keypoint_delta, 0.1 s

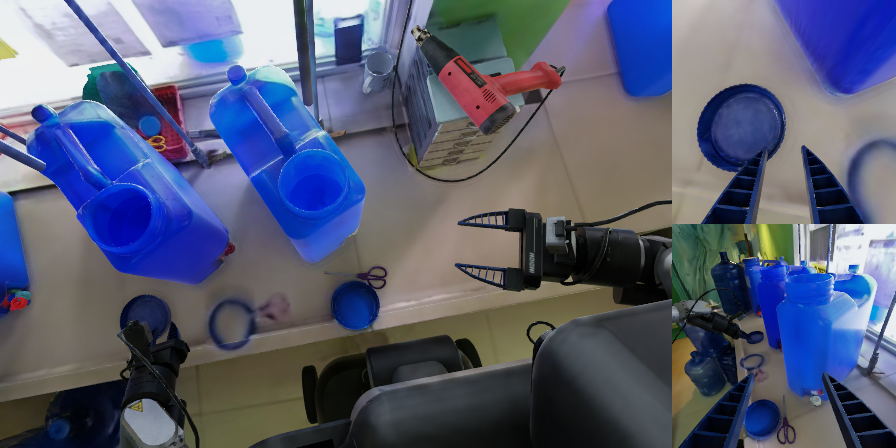R 211 647 117, -97 21 14, 16 9 98, 67. L -399 967 -26, -22 75 63, 94 -1 34, 34. Camera 1022, 0 97 23, 100 0 0

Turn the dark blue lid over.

R500500500501501504499500495 L494517517504500502495500498
